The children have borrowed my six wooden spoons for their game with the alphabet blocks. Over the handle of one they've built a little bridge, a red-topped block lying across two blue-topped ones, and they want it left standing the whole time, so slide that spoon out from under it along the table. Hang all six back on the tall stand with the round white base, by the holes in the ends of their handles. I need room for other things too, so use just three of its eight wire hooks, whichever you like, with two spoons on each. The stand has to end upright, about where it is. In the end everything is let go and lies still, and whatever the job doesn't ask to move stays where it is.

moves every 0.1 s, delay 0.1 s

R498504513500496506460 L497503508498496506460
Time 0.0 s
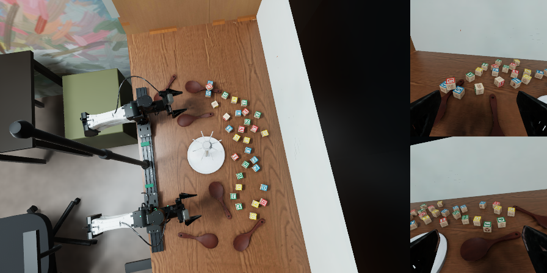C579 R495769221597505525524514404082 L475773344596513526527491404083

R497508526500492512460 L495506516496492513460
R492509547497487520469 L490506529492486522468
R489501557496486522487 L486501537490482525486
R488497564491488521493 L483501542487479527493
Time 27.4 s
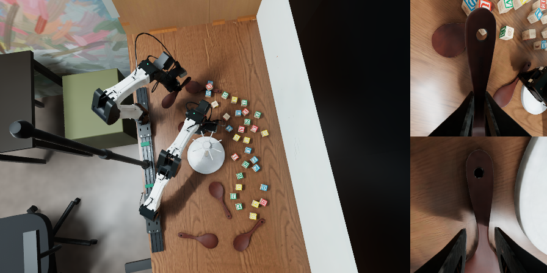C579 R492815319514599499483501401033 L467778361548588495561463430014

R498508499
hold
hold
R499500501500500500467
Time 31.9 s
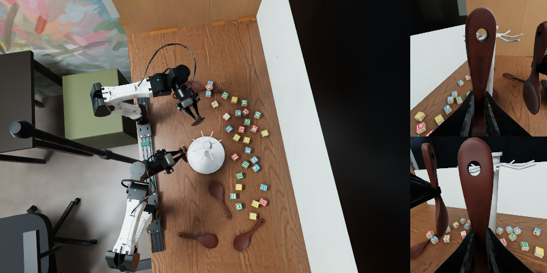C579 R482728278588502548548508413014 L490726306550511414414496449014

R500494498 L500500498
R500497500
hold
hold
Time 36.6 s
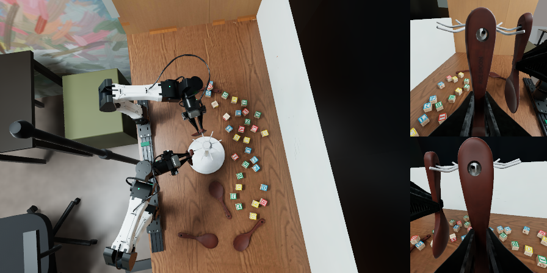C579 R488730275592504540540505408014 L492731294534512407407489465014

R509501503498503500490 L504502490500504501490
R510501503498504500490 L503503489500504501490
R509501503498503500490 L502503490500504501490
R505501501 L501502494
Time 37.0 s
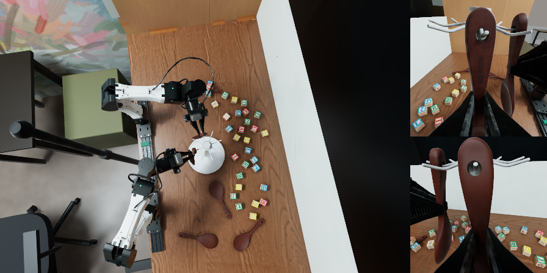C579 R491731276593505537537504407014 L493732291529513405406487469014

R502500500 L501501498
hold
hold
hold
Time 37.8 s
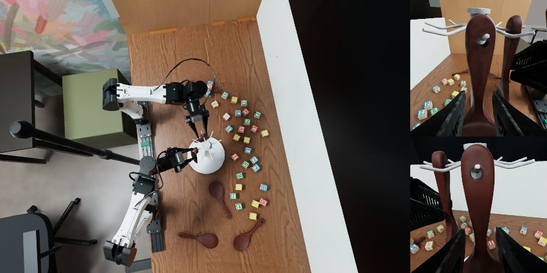C579 R492730277593505537536504407035 L494731290529512405405489470035

R500501498 L499503500
R500501498 L499503500
R493504496500498500500 L496505507500497502500
R486506495500496500500 L492507515500494502500
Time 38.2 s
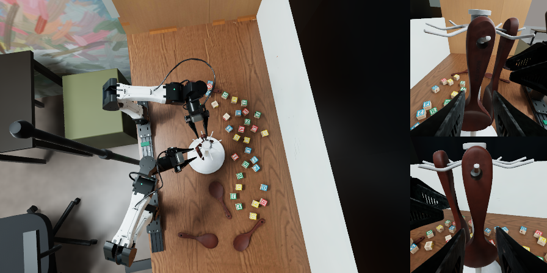C579 R492730276593505536536503407035 L493732290529512405405487470035

R472508491504490500500 L491506532501486501500
R461511489506485501500 L492503547503479500500
R470513477509488505540 L499507556505474503514
R483513467512493510540 L508515559506472507514
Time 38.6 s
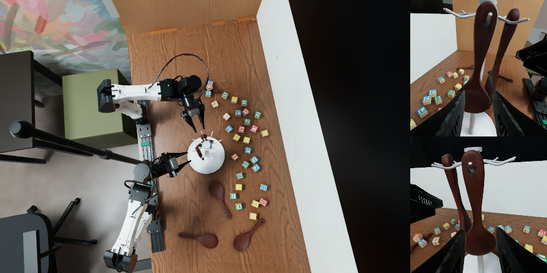C579 R484731271590504544544508410056 L491734302543514411412482455042

R500527455516502519533 L516534566510468515507
R511540449519508526515 L518550571513466521500
R517548445523515531507 L517557576519467524500
R515550448526519533500 L515560580523469526500
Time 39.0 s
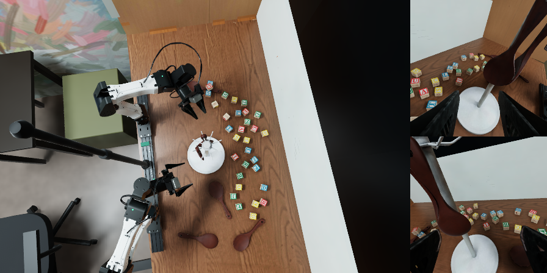C579 R487740250592520533528524407089 L493747321562533429439463429049

R511546453529523532500 L511557584527473525500
R508541457530526530500 L506555586530477525500
R506533462531529527500 L499555588532481527500
R505528464531531525500 L492555590532485529500
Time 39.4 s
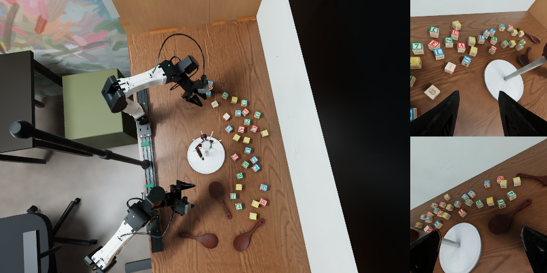C579 R490757227587549505478548415089 L495769346558570458475466409049

R504528467530533523500 L487553592533489530500
R502528468528534521500 L483551593533493531500
R500527469527535519500 L481550582530497528500
R499526469526537517500 L481549571527499525500
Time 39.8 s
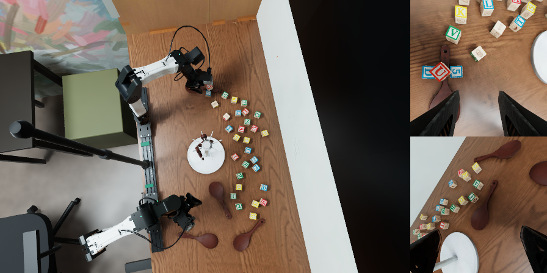C579 R490767213570570484435553446089 L491787370535592482491484402049

R499525470526538515500 L483542550520501517500
R498524471525539514500 L489534535515501510500
R497523472524540513500 L491519522510501506500
R497522473523540513500 L488513512505500506500
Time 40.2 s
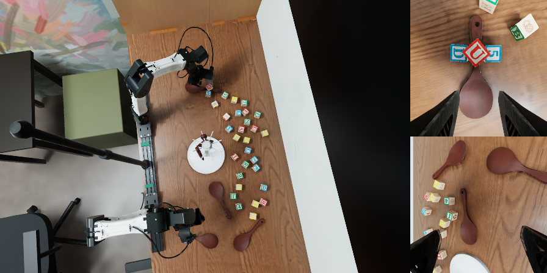C579 R489774202547585474412545486089 L490795379527596494491496400049

R497521473522541511500 L490509509503500505500
R498520473521542510500 L491508508502500504500
R497521473520543510500 L491507508502500504500
R497520473519543510500 L491507507502500504500
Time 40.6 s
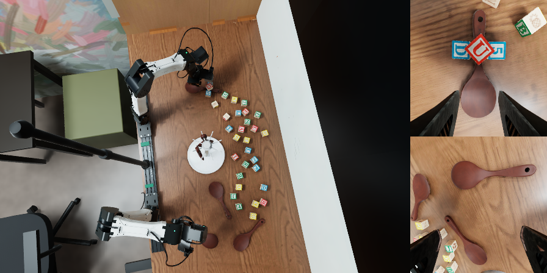C579 R488781190520595476411528536089 L489796379526597495491497400049

R497521472518543510500 L493506506502500503500
R497522472517543510500 L495504503
R497528478514537508500 L497502502
R497533484512531506500
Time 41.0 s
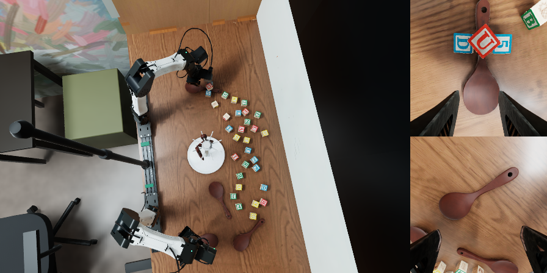C579 R487788179498599487434508575089 L487798381523597496491498400049

R498533494508521503500
R499531499506513501500
R496522506505506501500
R492516508505504503500
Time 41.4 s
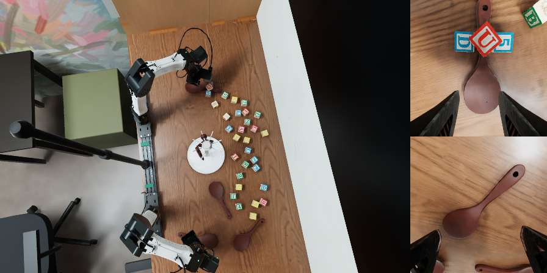C579 R488796176495600492448504585089 L487798381523597496491498400049

R493510508504502502500
R494509507503502502500
R494509507503502502500
R494509507503501502500
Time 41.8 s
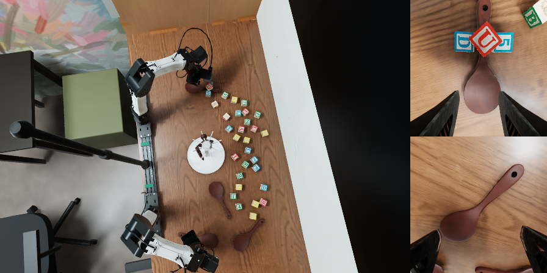C579 R487797176494600493448503586089 L487798381523597496491498400049

R495508506503501502500
R498505504
R499503502
hold
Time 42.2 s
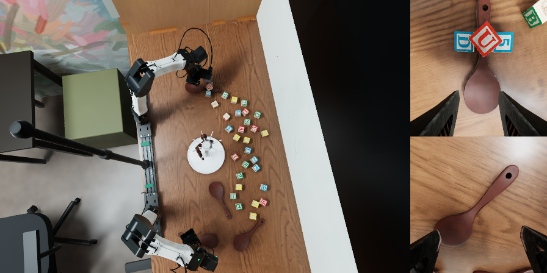C579 R486799177493600495449500586089 L487798381523597496491498400049

hold
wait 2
R500507495498500501500 L506507495
R499515491497501502500 L511515491
R498527489497501504500 L513527488
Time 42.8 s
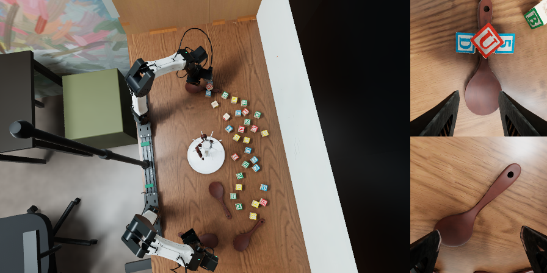C579 R487802176494600495449501586089 L488800382524597498491500400049

R496534488497502505500 L513535485
R495534490497502505500 L508535487498499502500
R493530493497501504500 L504532490498499502500
R495521496499501502500 L500523496
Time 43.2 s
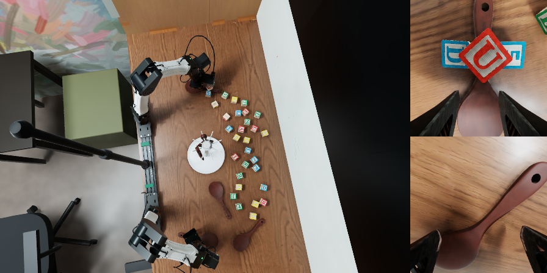C579 R487813175491599494450501587089 L491811379524597496492498400049

R496514499 L499516499
R498507499 L499507499
R498503499 L501502498
R499501498 L502500497
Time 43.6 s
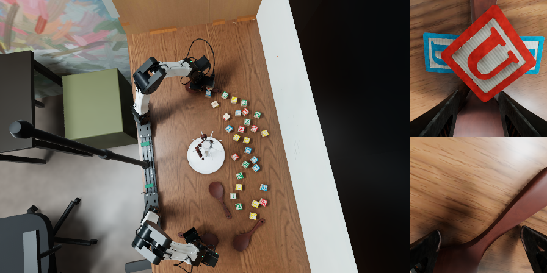C579 R487816175491599494451500587089 L490815379523597496492498400049

L502500498
L502500498
L502500498
L502500498
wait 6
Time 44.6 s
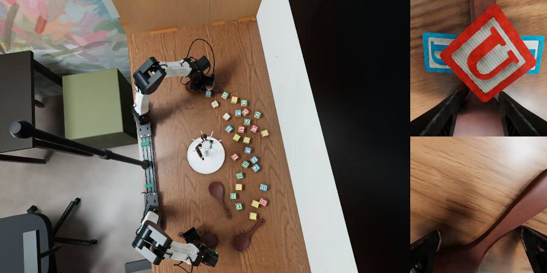C579 R486816174490599494451501587089 L490815379523597496492497400049

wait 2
R501498494500500499500 L498495503501501499500
R502496488500501498500 L495491507502501497500
R499496482500503498484 L491491506502502497500
R497496479500504499484 L488491504501502497500
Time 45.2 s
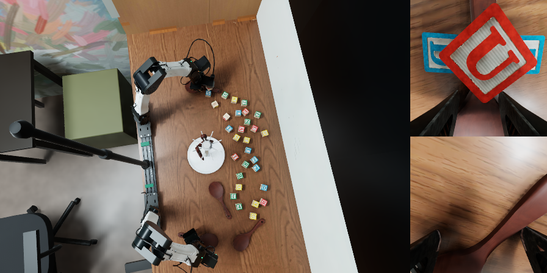C579 R485817171490599494455501589078 L489816379523597495491498400049

R497496480500504499476 L483489505501501496500
R497496482500504499484 L480489505501501496500
R498496484500503498477 L477489506501501497500
R498496485500502498484 L477489506501502497500
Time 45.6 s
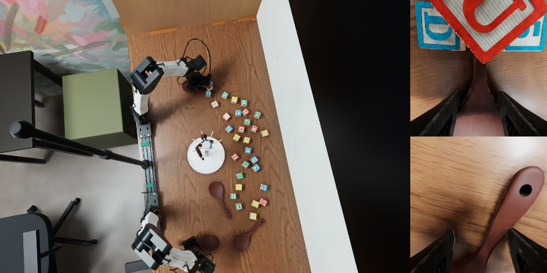C579 R483817166489599494462501592046 L483816380523597495491497400049

R502496485500499499490 L477489506502502497500
R506496484500495499500 L476489506502502497500
R514496490500491499500 L477489506502502496500
R520496496500489499500 L477489507502502496500
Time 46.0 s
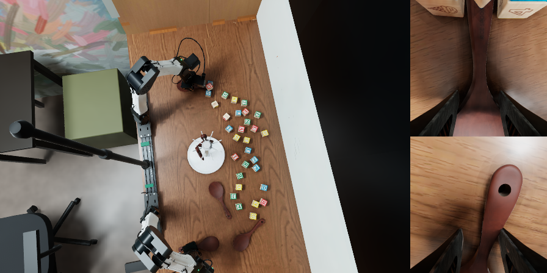C579 R484817162489599494461501592041 L476816381523597495492496400049

R518498501500492499500 L477489506502502496500
R514499504501497499500 L477489505502502497500
R510499505 L476489504502502497500
R509499505 L476489503501502497500
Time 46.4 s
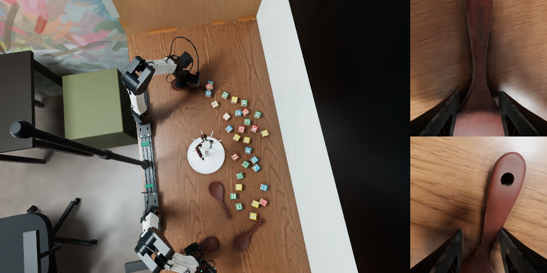C579 R486817161489599493459502591041 L467816383523597495492496400049

R508499505 L478489503501502497500
R508499505 L481489503502503497500
R508499505501498498500 L491490504503502499500
R508499505501498498500 L499491506503502501500
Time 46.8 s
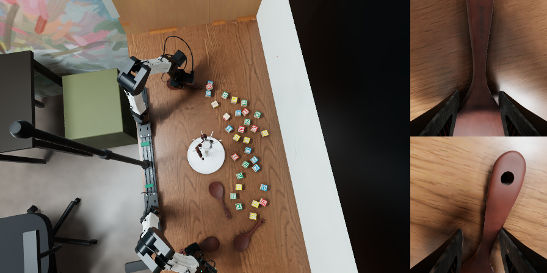C579 R486817161489599493458502591041 L462815384523597495492497400049

R507499504 L509492504504501505500
R506499503 L516493504505501509500
R504499501 L524495503505500513500
R503499501 L525498502505498515500
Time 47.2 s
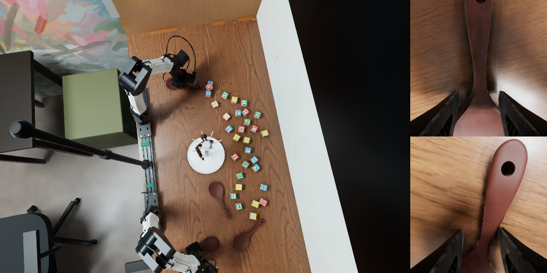C579 R487817163490599494457501590041 L466815383515599495489497401049

L518502501505497514500
L511504500505496513500
L504502502504496509500
L502499505504497505500
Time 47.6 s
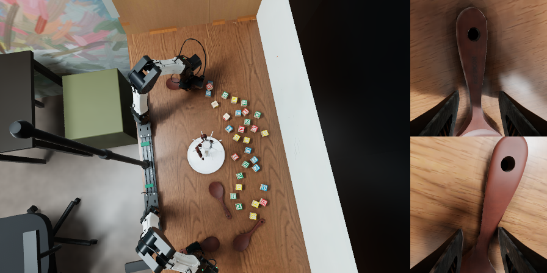C579 R488817163490599495457501590041 L471816382501600498490498401049

L501499504503498502500
L500499504
L499498503
L499498503
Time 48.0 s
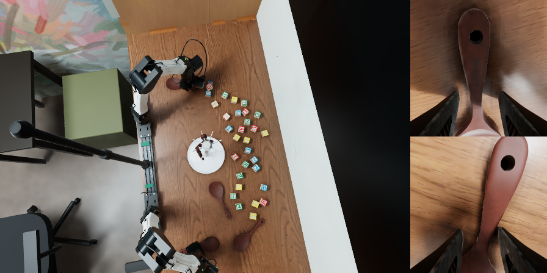C579 R488817163491599495457501590041 L471816382501600499491499400049

L500498503
L501498502
L502498502
L502498501
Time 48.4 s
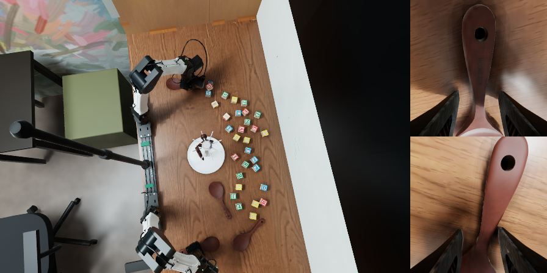C579 R488817163491599495457501590041 L470816383499600501492501400049

L502498500
hold
hold
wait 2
R500501499500500501460 L500500500499500500460
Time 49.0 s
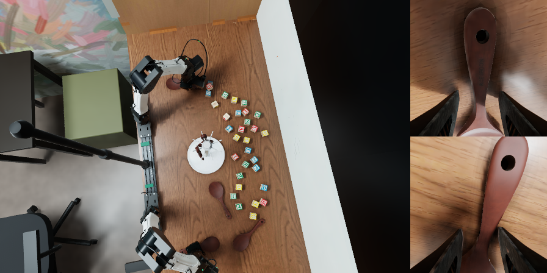C579 R488817163491599495457501590041 L471816383499600501491501400049

R500501499500500501460 L500499500499500500460
R499502499500500501484 L501500500500500499471
R498503500500500501486 L500500500500500499486
R499488499500500500486 L495488503500501499487
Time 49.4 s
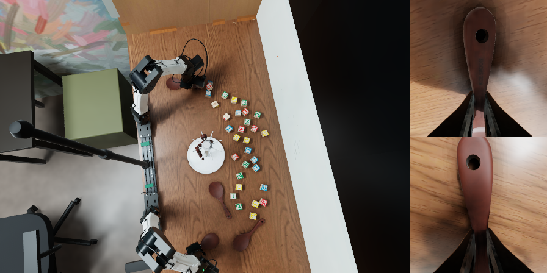C579 R489816162491599494457502590014 L471816383499600500491500400014

R499473497499500499486 L489475506501501498487
R505457501501494496490 L491456502500501493490
R512445505502489493490 L495438501500500488490
R519453511505479491490 L507434482496498479490
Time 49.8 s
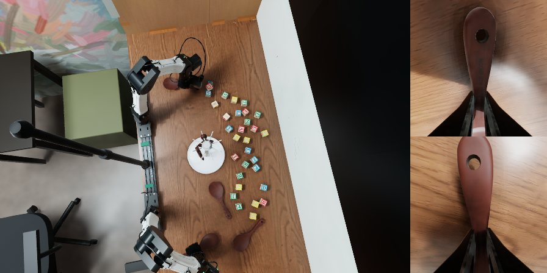C579 R488806164489599497455498589014 L466807380498600496492496400014

R522468517507471491490 L518440463492497473490
R525480527511461490490 L528444449487498467490
R526482533513454488490 L532447441482498464490
R529480536513450485490 L536445433479502462490
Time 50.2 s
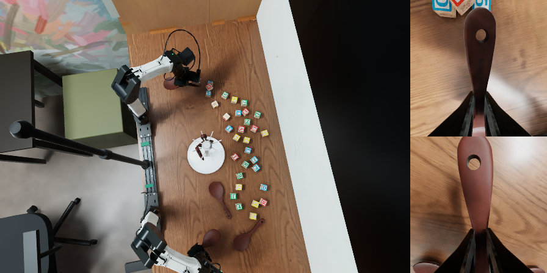C579 R495797171498600505425496566014 L475787368532594490492492401014

R529479538513448483490 L535441429477505461490
R528478540513448481490 L531437426476510461490
R527477540513448479490 L526434425476514462490
R525475542513448477490 L520432425476519463490
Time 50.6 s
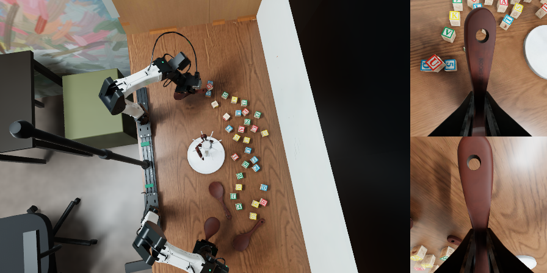C579 R501793181506598517404501528014 L486771351561575474479484404014

R524473543512448476490 L513431425477522464490
R522471544512449474490 L505430425478527466490
R521470544512449472490 L498430425480531468490
R520468544511450470490 L490432427483534471490
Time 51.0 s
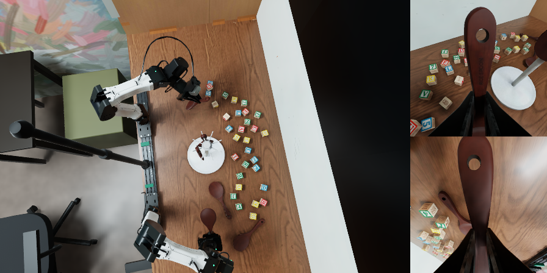C579 R507786193513593533404520481014 L494748331576540449449487415014

R519467545511451468490 L483435429486536473490
R516465546511452467490 L480450434488535481490
R514463546512453466490 L479464439490533488490
R512460545512454463490 L484482453493526496490
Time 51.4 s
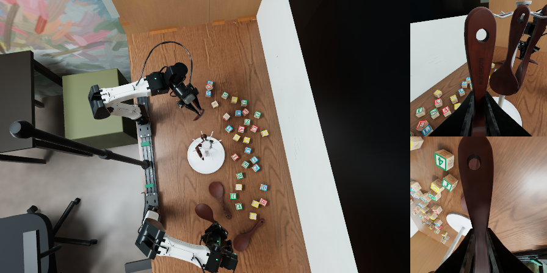C579 R511777206517584552435549442014 L491730308558513419419499442014

R512459545512455461490 L491493466495520501490
R509458546512456460490 L496497482497512501490
R507456546512457459490 L496495491498506499490
R505455545513459457490 L495493496499504498490
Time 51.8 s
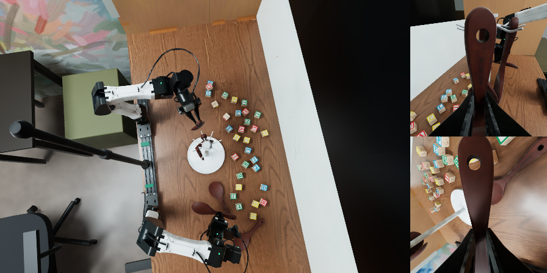C579 R514770217517574565477567430014 L491730302548512413413495451014

R503454544514460456490 L495493496499503498490
R501452544514462454490 L495494497499503498490
R500450543515463453490 L496494497499503498490
R497449542516465452490 L496495498
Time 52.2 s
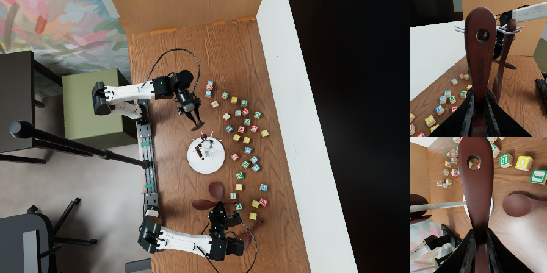C579 R515758231514558580537572442014 L490729302547511412412494453014

R496447541517467450490 L497496498
R494447539518469450490 L498496499
R491445538519471449490 L499497499
R490444536520473448490 L499498500
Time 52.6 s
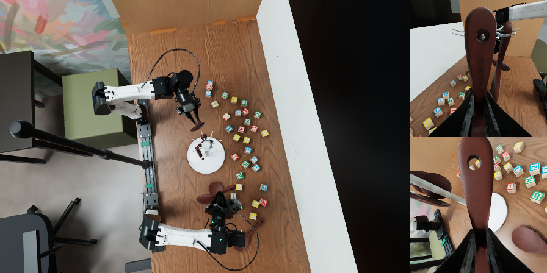C579 R515748241508544590575556465014 L490729302545510412411494454014

R488444535521475448490 L499498500
R487449535521478454490 L500498500
R486455535520480460490 L500498500
R487467532516484472490
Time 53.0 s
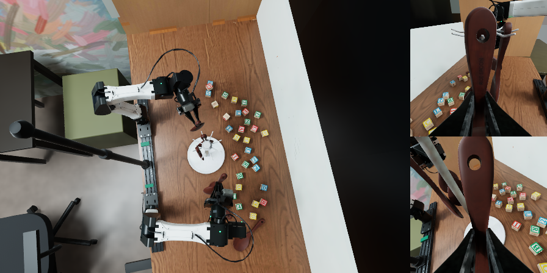C579 R512736253499528596597523494014 L490729302545510412411495454014

R489476527513488482490
R494485516510493490490
R498488508508497494490
R501489503507499496490
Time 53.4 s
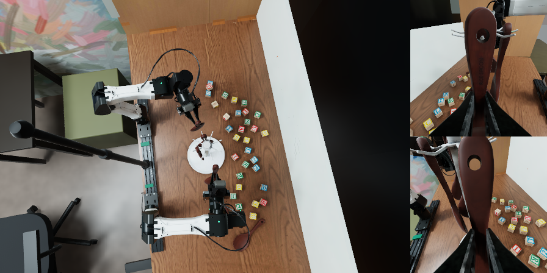C579 R509732259493523597599510505014 L490729302545510412411495454014

R500490502507499497490
R500490502506499498490
R500490502506499498490
R501492502505499499490
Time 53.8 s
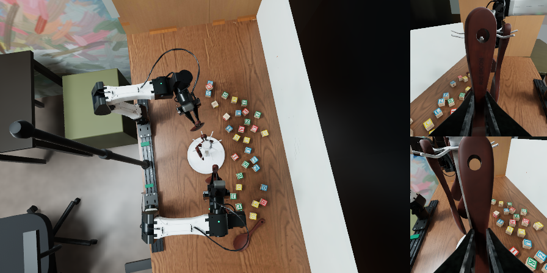C579 R509730260493520598600507506014 L490728301545510411411495454014

R501497501504500500490
hold
hold
R499502500
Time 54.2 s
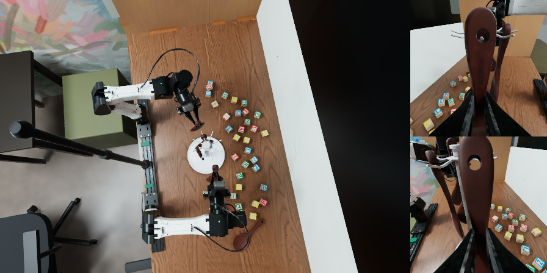C579 R510729260493517598600505507014 L490728301545510411411495454014

R499503500
R499503500
R499502500
hold
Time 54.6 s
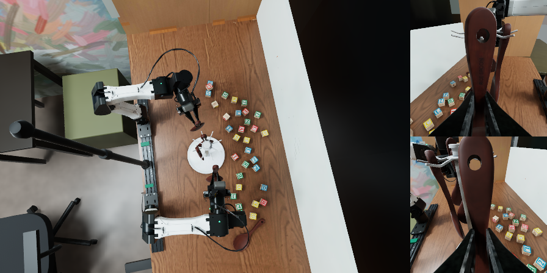C579 R510729260492517598600507506014 L490728301545510411411495454014

hold
hold
hold
hold
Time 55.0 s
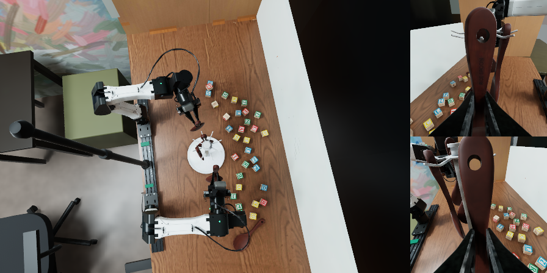C579 R510730260492517598599508506014 L490728301545510411411495454014

R497499504499498499490 L502502495500502501490
R496499508499497499490 L504504489500504502490
R497500511500496498490 L507506485500506503490
R498500511500495499490 L511511485500506505490
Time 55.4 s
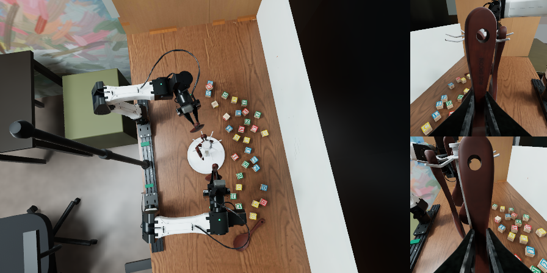C579 R509730263490517598599508509014 L489727298541510410409497458014

R500500507500497499490 L511513491500504505490
R503500504 L508512497500501504490
R505501501 L505509500500500503490
R505501500 L505508501
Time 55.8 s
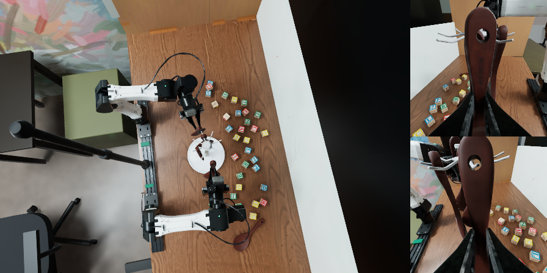C579 R507729264487517598599508512014 L491728296538511408408494461014

R504501500 L505508501
R504501500 L505508501
R504501500 L504507501
R504500500 L502505501
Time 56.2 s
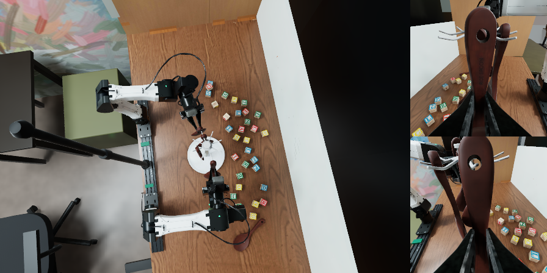C579 R508730264487517598599508512014 L491729296538511408408492461014

R503500500 L501503500
hold
hold
hold
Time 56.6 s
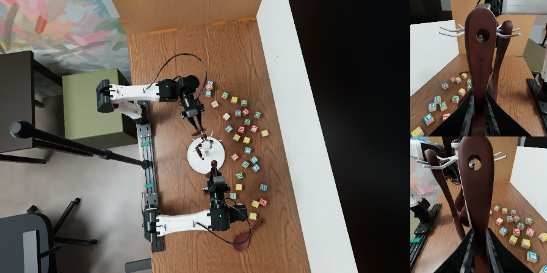C579 R509729264487517598599506512014 L492730296538511408408492461014

R500500501 L501502498
R499501502499499501490 L502502497500501501490
R498502504 L502503495
R498502506499498501490 L503502495500502501490
R497503506 L501500497
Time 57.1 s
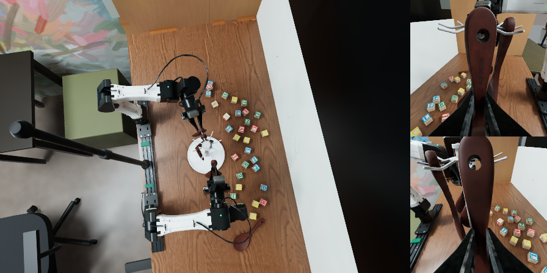C579 R508729265486517598599506513014 L492731295537512408408491462014

R497503505499498502490 L501499498
R499503503
R500503502
R500502501
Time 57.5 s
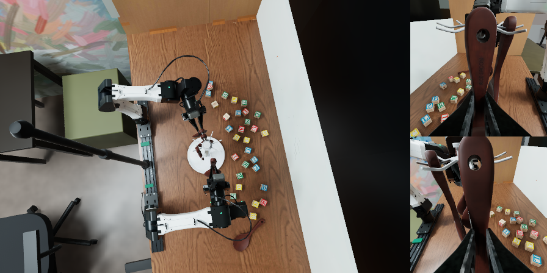C579 R508730267484517597599508515014 L492731294536512408408491463014

hold
hold
R498502502 L500499499
R498502504500498500490 L501499498499501501490
R496503508499497501490 L502500495499502501490
